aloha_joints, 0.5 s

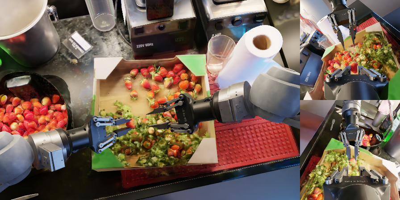R joints -154 -21 107 119 46 -10 -34, 410 -54 125, 22 78 -59, 94 0 35, 26. L joints 147 28 -86 -113 -39 -10 20, 423 -3 89, 18 -86 -48, -84 12 -53, 18. Camera 229 -10 755, 35 -8 -94, -25 -97 -1
[2.572, 0.497, -1.508, -1.976, -0.676, -0.181, 0.348, 0.18, -2.681, -0.371, 1.868, 2.080, 0.808, -0.180, -0.598, 0.26]

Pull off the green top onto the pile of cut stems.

[2.573, 0.495, -1.507, -1.977, -0.683, -0.187, 0.345, 0.16, -2.655, -0.398, 1.824, 2.077, 0.822, -0.171, -0.564, 0.25]
